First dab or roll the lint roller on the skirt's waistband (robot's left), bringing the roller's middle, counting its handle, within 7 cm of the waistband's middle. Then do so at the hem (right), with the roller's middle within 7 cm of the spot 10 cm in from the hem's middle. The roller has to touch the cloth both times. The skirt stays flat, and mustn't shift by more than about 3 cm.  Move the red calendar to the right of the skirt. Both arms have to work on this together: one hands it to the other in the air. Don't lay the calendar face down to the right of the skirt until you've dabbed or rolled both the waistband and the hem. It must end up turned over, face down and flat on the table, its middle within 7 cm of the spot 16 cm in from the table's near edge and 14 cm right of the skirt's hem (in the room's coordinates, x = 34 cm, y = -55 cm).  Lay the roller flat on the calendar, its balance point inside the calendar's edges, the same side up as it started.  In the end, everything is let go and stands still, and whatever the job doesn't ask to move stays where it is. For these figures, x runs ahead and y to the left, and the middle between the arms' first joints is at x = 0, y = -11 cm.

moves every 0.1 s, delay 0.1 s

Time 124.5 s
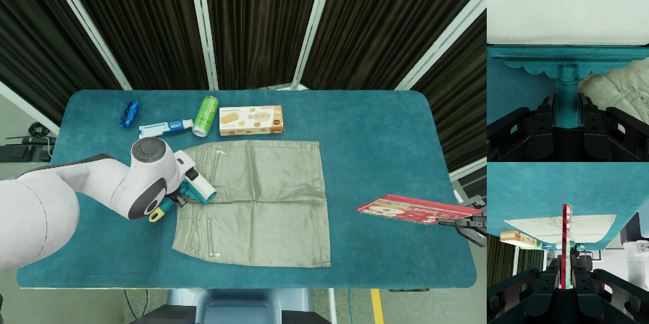C569 R630673275411542516482500402009e605575218 L445710296493599492571500430026e423561227

L500498499
L499498498
L499498498
L499498498
L499498498
L499498498
L499498498
L498488498
L498479498
L502464498500502501490
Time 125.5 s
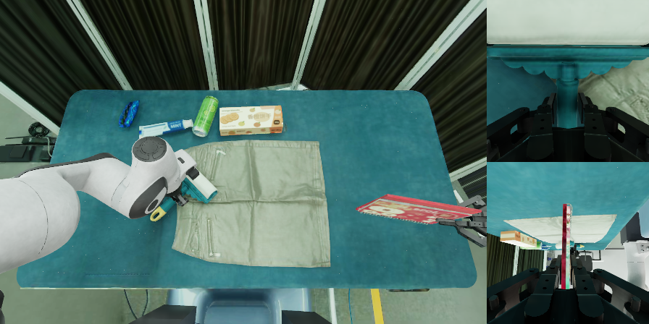C569 R630673275411542516482500402009e605575218 L446710296493599493571500430026e422562227

L506451497
L517455495499506501490
L528464494499508502490
L532477492499509502490
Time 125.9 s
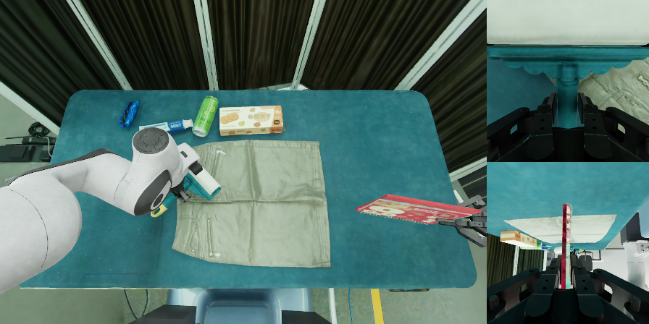C569 R630673275411542516482500402009e605575218 L450700298492600494568501427026e428558221

L539488492498509501490
L543494493497510500490
L546496495497510500490
L534497498497507500490
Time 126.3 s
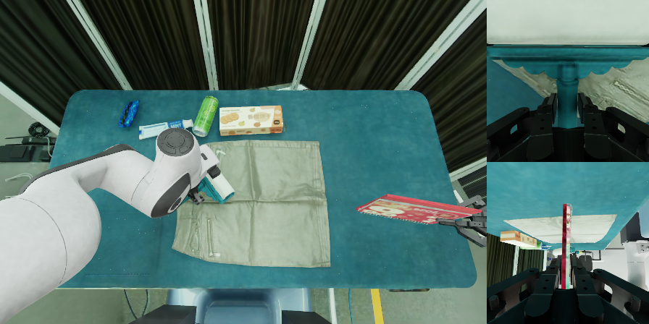C569 R630673275411542516482500402009e605575218 L461696296490599496559503420026e432556218

L536499500497507500490
L538500502497507500490
L544501502497508500490
L536502502497506500490
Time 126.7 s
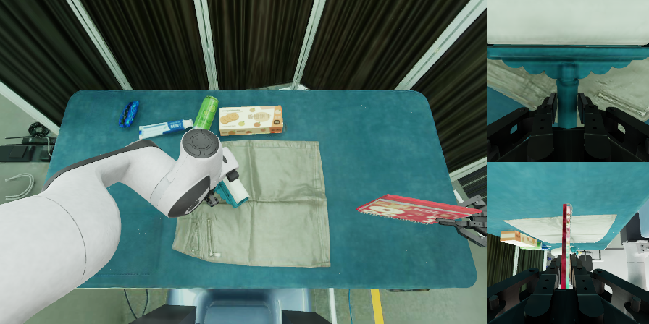C569 R630673275411542516482500402009e605575218 L472695296488599496551503414026e435557219

L538502501497507500490
L539502502497508501490
L544501502497509501490
L535501502498506501490
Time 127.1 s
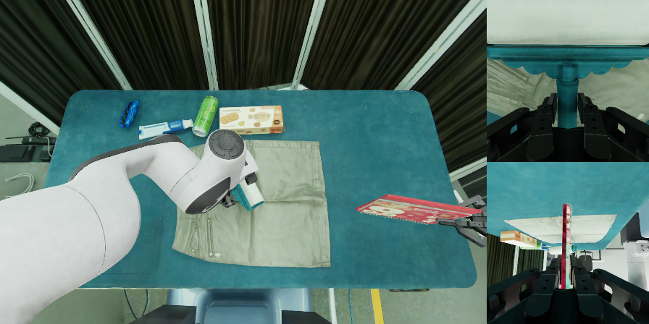C569 R630673275411542516482500402009e605575218 L484695296488599497543502410026e436559224

L538501502498506500490
L539501502498507501490
L544501503497509501490
L535501503497506501490
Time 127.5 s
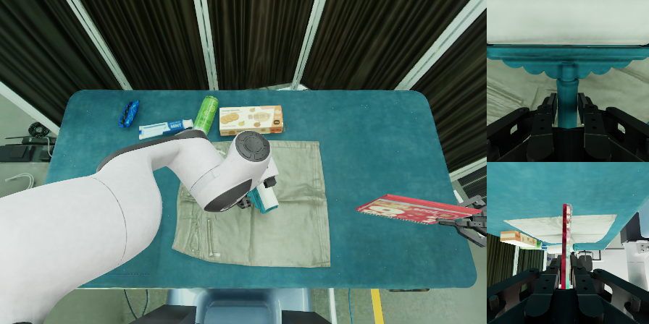C569 R630673275411542516482500402009e605575218 L496695295487599498534503406026e439561228

L537502503497506501490
L538502504498507501490
L543502504498509501490
L534502504498506501490
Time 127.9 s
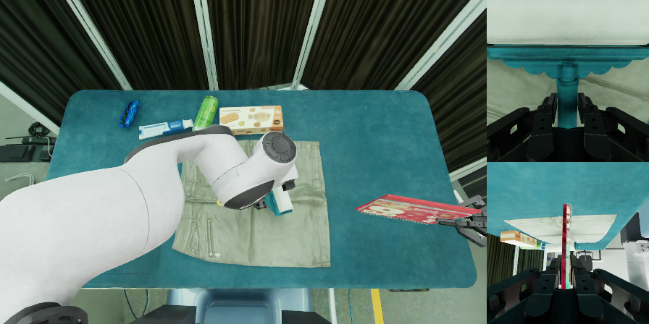C569 R630673275411542516482500402009e605575218 L507694295486599498525502403026e442565232

L536502504498507501490
L538502505498507502490
L543501505498509502490
L535501504498507502490
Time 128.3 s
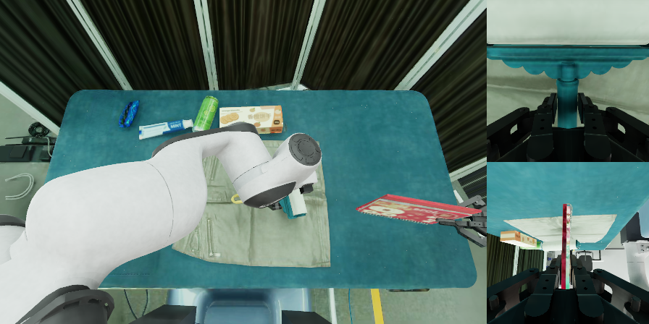C569 R630673275411542516482500402009e605575218 L518694295485599500517502401026e446568237

L537502504497508501490
L538503505497508501490
L540503506498509501490
L539511506498510502490
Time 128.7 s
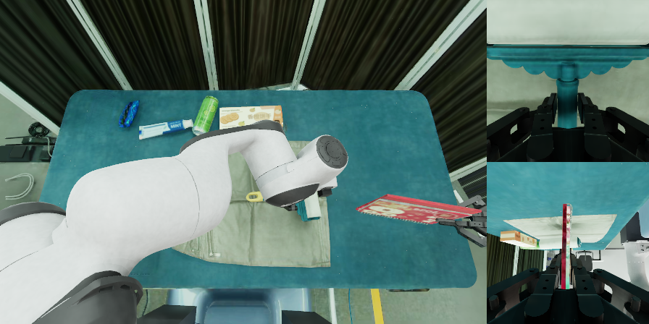C569 R630673275411542516482500402009e605575218 L530695295484599501509502400026e452573240

L536518505497509502490
L525518505497507501490
L514521505497504501490
L505521506497503501490
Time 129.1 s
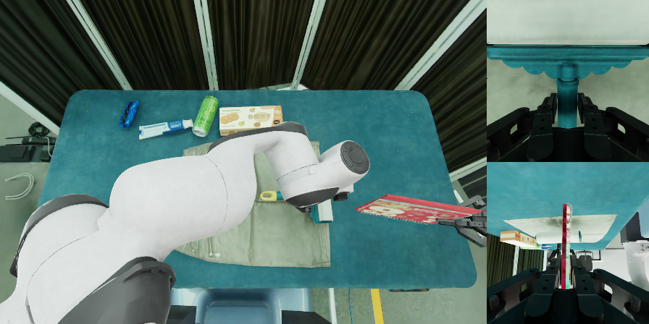C569 R630673275411542516482500402009e605575218 L540699295483599502502502400026e458579244

L500519507
L501517506
L503513505
L504511505
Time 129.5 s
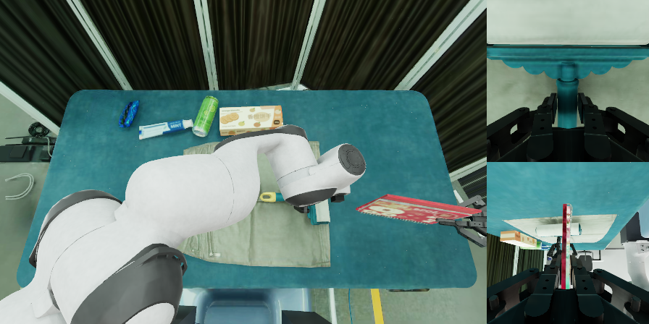C569 R630673275411542516482500402009e605575218 L539705295481598500501501400026e460583247

L505509505
L505509505
L505509505
L505508504
